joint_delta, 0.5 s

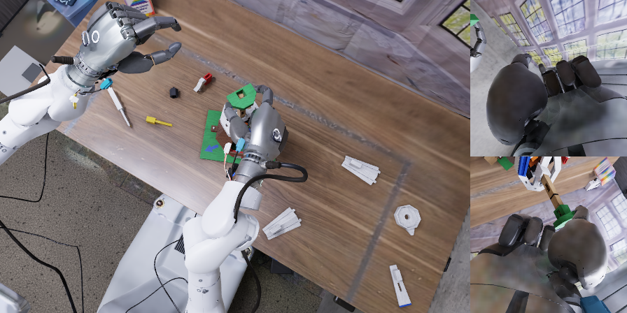R joints -51 3 -27 -136 -75 -49 47, 563 -20 334, 41 65 -63, -85 53 -1, 59, tips -43 -133 239, -43 -207 241, -13 -152 139, 9 -147 136, 26 -157 126. L joints 52 52 9 -118 38 -10 26, 566 124 467, 74 -62 -26, 38 7 92, 23, tips -34 143 237, -34 174 236, -12 143 142, 9 141 144, 23 151 131. Camera 318 -134 956, 20 11 -97, 48 -88 0

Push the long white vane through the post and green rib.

R479496506508523515469457t500500500i500500500 L500500500500500500500499t500499500i500500500
